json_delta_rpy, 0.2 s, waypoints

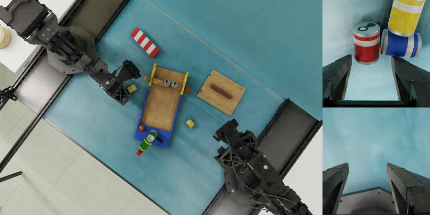R 53 -270 168, 5 20 -98, 97 -26 -1, 40. L -23 206 20, 0 -2 -100, -24 -97 2, 39. Camera -27 -23 1068, 5 3 -100, 59 -81 0

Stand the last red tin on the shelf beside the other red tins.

{"right": {"position": {"x": -0.2, "y": -0.1, "z": -0.1}, "rotation": {"roll": 0.0, "pitch": 0.1, "yaw": 0.0}}, "left": {"position": {"x": 19.8, "y": 0.8, "z": -5.0}, "rotation": {"roll": 1.1, "pitch": -0.1, "yaw": 0.0}, "grip": 0.63}}
